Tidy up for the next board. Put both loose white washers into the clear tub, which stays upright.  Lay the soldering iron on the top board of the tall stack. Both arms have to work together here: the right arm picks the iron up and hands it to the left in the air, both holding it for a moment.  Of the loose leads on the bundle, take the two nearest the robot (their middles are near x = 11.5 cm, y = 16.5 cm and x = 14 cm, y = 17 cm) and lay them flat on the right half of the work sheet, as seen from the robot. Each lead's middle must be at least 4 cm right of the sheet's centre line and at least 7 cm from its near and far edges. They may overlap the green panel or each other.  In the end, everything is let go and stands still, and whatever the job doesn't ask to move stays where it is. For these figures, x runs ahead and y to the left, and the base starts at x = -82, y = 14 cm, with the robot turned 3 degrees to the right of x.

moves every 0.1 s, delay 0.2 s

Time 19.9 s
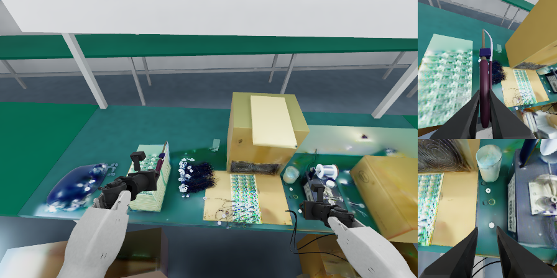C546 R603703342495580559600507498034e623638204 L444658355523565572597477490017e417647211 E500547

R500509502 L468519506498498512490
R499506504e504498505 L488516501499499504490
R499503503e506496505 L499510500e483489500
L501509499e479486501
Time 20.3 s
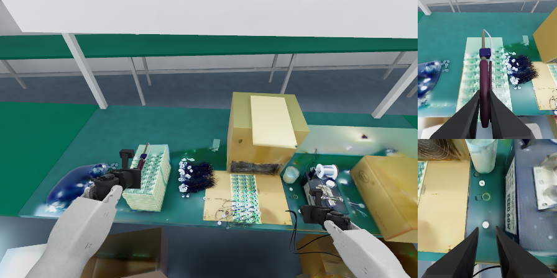C546 R605710341498581559600505497032e623638206 L426663359503571570600500495017e401640216 E500547

R506497503 L495505499
R504498502 L488497504502498503490
R502499501 L494498503
L498499501
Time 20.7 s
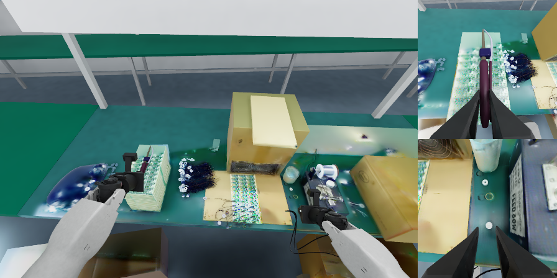C546 R603711341497581558600505498032e624638207 L428666358505571570600499494017e397637216 E500547

hold
hold
hold
hold
hold
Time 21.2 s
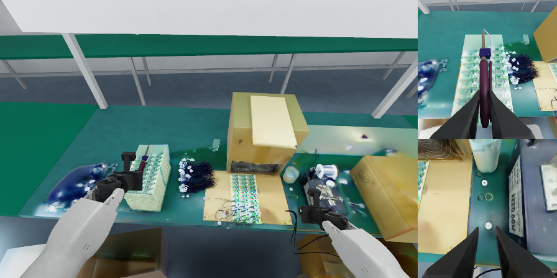C546 R604711341497581559600505498032e624638207 L427666359504571571600500495017e396637216 E500547

R501506503 L499505503
R502512506 L497510505
R501514506 L498512505e486490507
R498512504 L499511504e483487508
R499509501 L498506502
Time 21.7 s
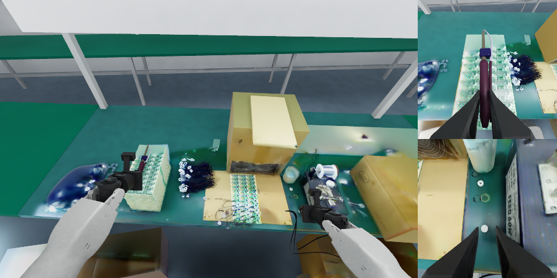C546 R605713343498581559600505497032e624638208 L426668360503570571600500496017e396636216 E500547

R500508500 L491501505
R500508499 L497502503e489491505
R501508498 L499504501e487489505
R501508498 L499502500
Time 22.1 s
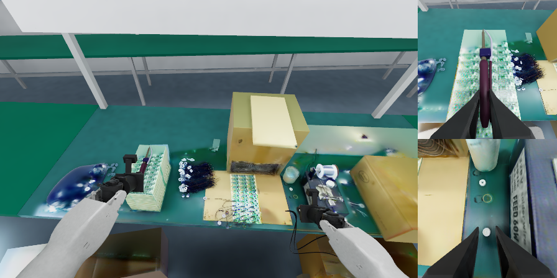C546 R604716344497580559600505498031e623639210 L426672361503570571600500495017e392633218 E500547

R501507498 L495499502
R501505498499501500469 L498499502500500501526
R501504498499501500469 L499499502500500500526e494495504
R499501498500501499482 L499499502500500500523e494495503
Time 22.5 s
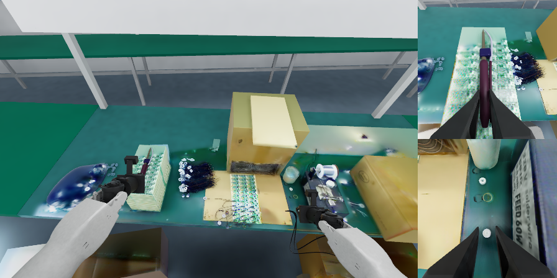C546 R604718344497580559600506498025e623639210 L427673360504571571600499495018e390631219 E500547

R502501499500501499487 L498500500499500501505
R500501498500500500487 L499502499
R501501499500500500487 L500502499
R501501498
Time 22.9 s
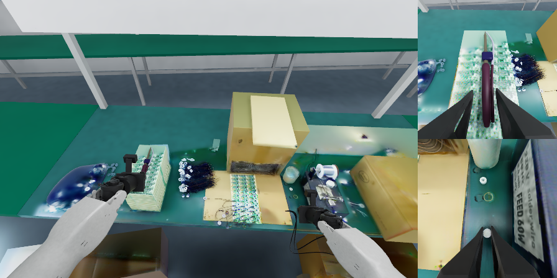C546 R604718344497580559600505498014e622639210 L426672361503570571600500495042e388630220 E500547

R500482499 L502484500
R500464499500501499490 L503468500500501500500
R500450516501501498490 L527469507497512502500e484483525
R497447532503500499490 L546482514494521506500e481477546
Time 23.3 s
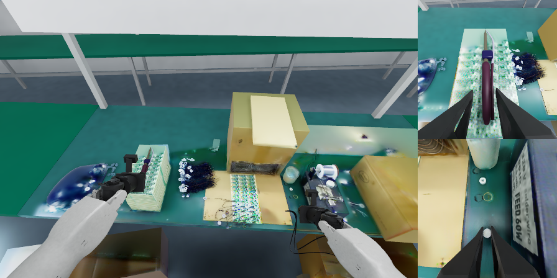C546 R604715343498581559600505496014e623639210 L427670360503571570600500495042e388629221 E500547

R496459556504500499490e500499544 L560496518490527509500e486475562
R497472571504501499490e494500560 L566498523489530510500e493475573
R497482580503501499490e487500572 L572506524488534511500e498471583
R500482588503501499490e481498580 L578513525486539512500e503465594
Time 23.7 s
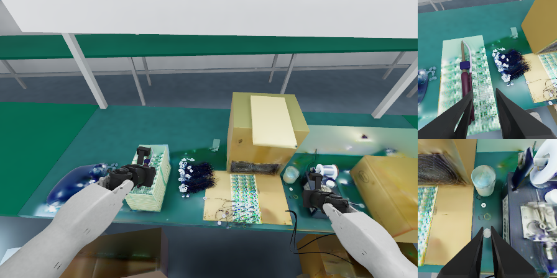C546 R605698355501579562600503496014e624638216 L440665362513575564597503477042e384625230 E500547

R498487589503501499490e477496581 L579524525484543514495e507458604
R495492590503501499490e474493583 L580533526483548516495e515451614
R495497570e479493565 L579545527481552518491e523445623
R496501551e485493547 L579557527479557520494e535441632
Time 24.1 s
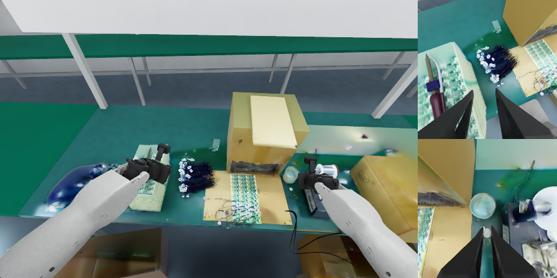C546 R606696375503578563600501494014e621638234 L455668366523580555590505456039e385622244 E500547

R497502532e491494530 L577570527477561522490e549439639
R498501513 L576580527475566524494e565439645
R498502501 L565589526477563525495e572445637
R497504498 L554595526478560525500e579452629
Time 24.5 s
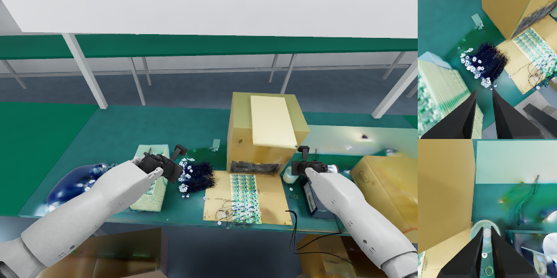C546 R605696390504576564600500493014e616636249 L468675368531584544578504438027e388618257 E500547

R497502498 L538587524481554525500e574456614
R497501499 L524577522484547524500e568460599
R497502499 L511563521487539522500e559464584
R498501499e506496501 L501549521490532519500e550468568
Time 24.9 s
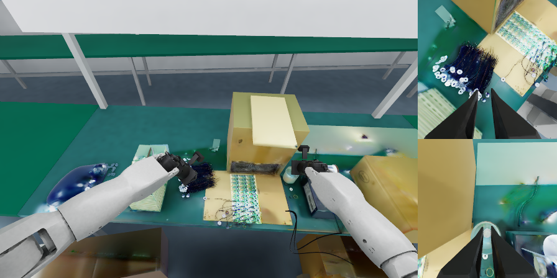C546 R605697390504576564600500493014e616636249 L482690370536589528560501420024e397615272 E500547

Re506496501 L494533521493524516500e539473553
L492517520496516512500e528479537
R505497502 L494503518499508507500e516487522
R501499501 L500494512
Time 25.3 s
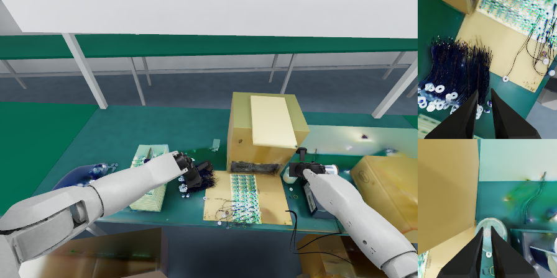C546 R603699389503577564600501494014e617635249 L484705371528595510536499407024e407610286 E500547

L502496503
hold
L498503498
L499502498
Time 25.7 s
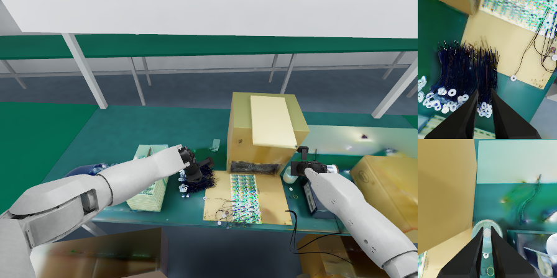C546 R604698390503577564600500494014e617635249 L485703376525596509532501405024e411607291 E500547

L499502498
L499502498
hold
hold
hold
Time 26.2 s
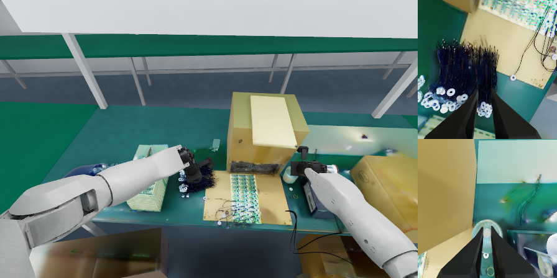C546 R604698390503577564600501494014e617635249 L484704375525596509532501405024e411607291 E500547

hold
R500504501
R500509501
R499513501
R498515500
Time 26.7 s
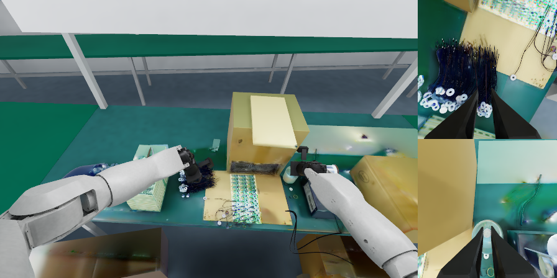C546 R604698390504576564600500494014e617635249 L484704375525596509532501405024e411607291 E500547

R496512500
R495508500
R497503501500499500514
R498501501500499500509
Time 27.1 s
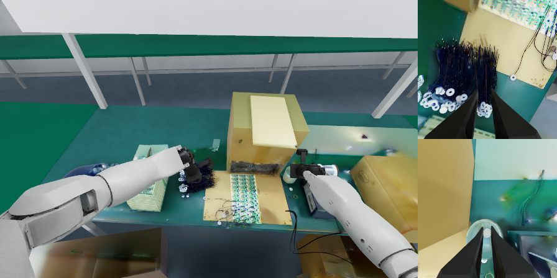C546 R605703390504577564600500493014e616635250 L484704375525596509532501405024e411607291 E500547

R498500501500500500507
hold
R498501500
R497501500
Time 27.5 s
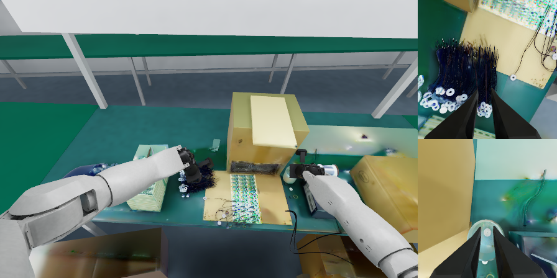C546 R605703390504577564600500494023e616635251 L484704375525596509532501405024e411607291 E500547

R497489493
R498477486500501501500
R494480464498505503506
R498493445495510503506
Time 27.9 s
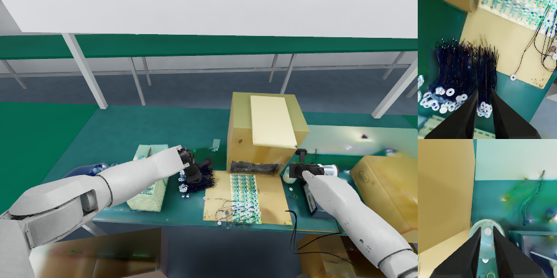C546 R603700389504577564600500493023e616636249 L484704375525596509532501405024e411607291 E500547

R494514440493509503508
R489527443493507504505e502509459
R490536467496503503500e501504480
R496535491
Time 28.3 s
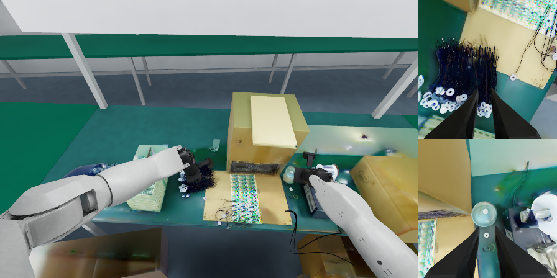C546 R604696374509579561598503481030e618639237 L484704375525596509532501405024e411607291 E500547

R505522503
R507509507
R501506503
R500506502
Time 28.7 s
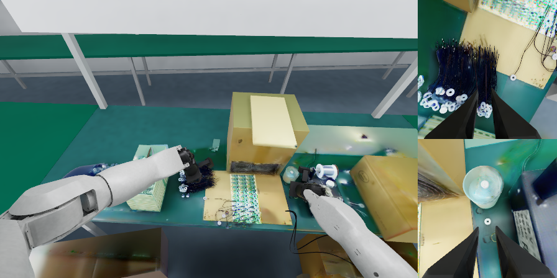C546 R602710368508581558598504480031e617641232 L484704375525596509532501405024e411607291 E500547

R499505500
R499503499
hold
hold
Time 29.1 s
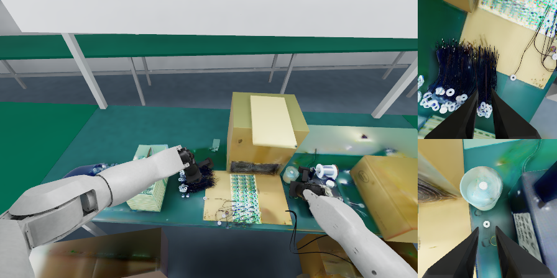C546 R602711369508581558598504480031e617641233 L484704375525596509532501405024e411607291 E500547

hold
R500507505
R500514509
R500514508
R499510506
R500507504
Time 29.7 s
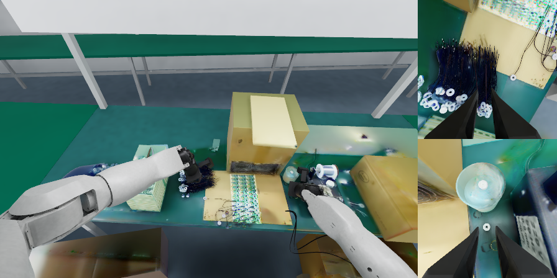C546 R602714370508581558598505480031e615641235 L484704375525596509532501405024e411607291 E500547

R500506502
R500505500
R500505500
R500504500
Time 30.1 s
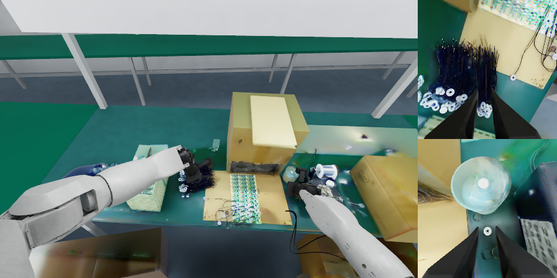C546 R602717371508581559598505480031e614641237 L484704375525596509532501405024e411607291 E500547

R500504501
R500502501500500500468
R500502500500501500468
R501502498499501499482
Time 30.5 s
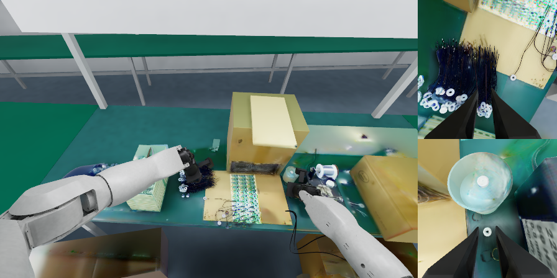C546 R602718372507580559598505480025e614641237 L484704375525596509532501405024e411607291 E500547

R502502499499500499487
R502501499500500500487
R502501499500500500487
R501488494
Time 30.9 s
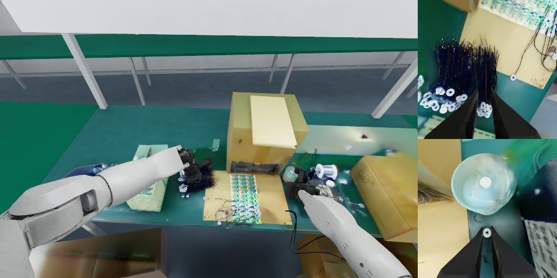C546 R601718372508580559598505480014e613641237 L484704375525596509532501405024e411607291 E500547

R499473491
R498454491
R500442495
R503450516500501498490
R504461537499502497490
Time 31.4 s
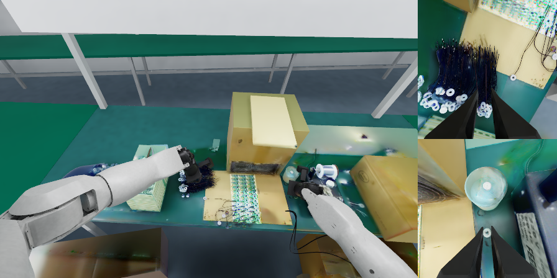C546 R601707369508581558598505479014e616641235 L484704375525596509532501405024e411607291 E500547

R503481548499502498490
R498493549500501499490
R498503529e496491530
R498506510e504493513
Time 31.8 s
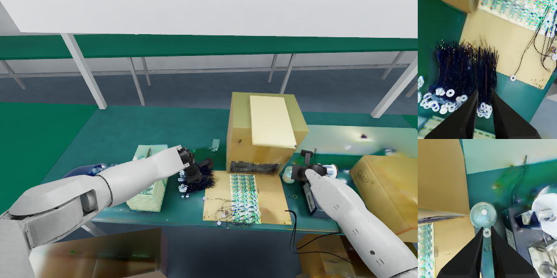C546 R604695381513582556597500477014e615639243 L484704375525596509532501405024e411607291 E500547

R500507500
R505504500
R505501501
hold
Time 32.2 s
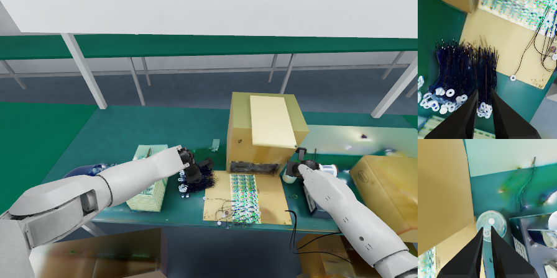C546 R602698386513582556597500477014e614637250 L484704375525596509532501405024e411607291 E500547

hold
R501498500
R501498500
hold
hold
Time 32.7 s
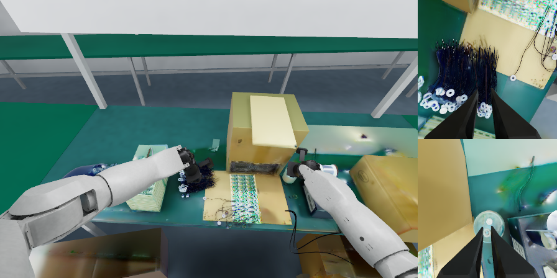C546 R603699386513582556597500477014e614637250 L484704375525596509532501405024e411607291 E500547

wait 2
R500503501 L498509498
R501506503 L496518496
R501508503 L496522494
R500510502 L498521493
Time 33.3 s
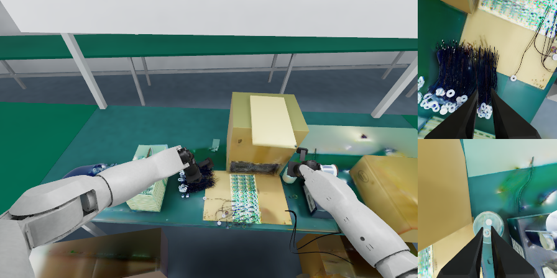C546 R603699386513582556597500477014e614637250 L484705376525596510532501405024e411607291 E500547

R499507501e503496504 L502515495
R497506500e504496503 L503509498
R499502501 L501507500
R503498502 L500507500
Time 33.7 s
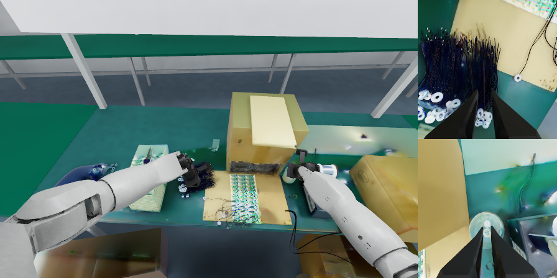C546 R603703386513582556597500477014e614636251 L483712374525596509533500405024e413610290 E500547

R503498502 L499507499
L501506498
R501500500500500500514 L501504498500500500476
R501500500500500500509e504497501 L501503499500500500476
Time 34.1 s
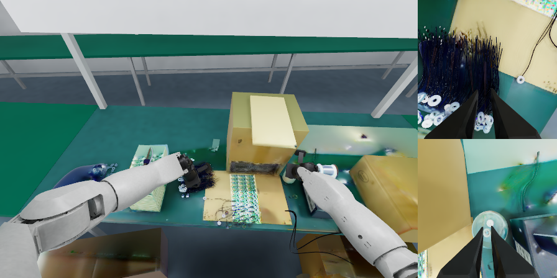C546 R602703386513582556597500477014e615636252 L482713374525596509533500406024e414611290 E500547

R500500500500500500507 L502503495499501500489
R501499501 L502503495
L501503495
L501503496
